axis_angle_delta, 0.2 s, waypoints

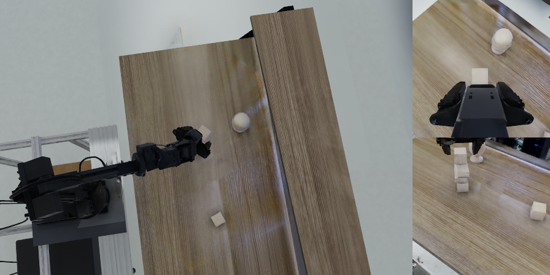R 300 97 116, 38 33 -87, 67 -75 1, 50. Camera 293 -71 1045, 3 18 -98, 99 -15 0

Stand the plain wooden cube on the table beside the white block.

position: -0.1 0.2 0.1; rotation: 0.51 0.11 0.86 0.7; gripper: 5.0
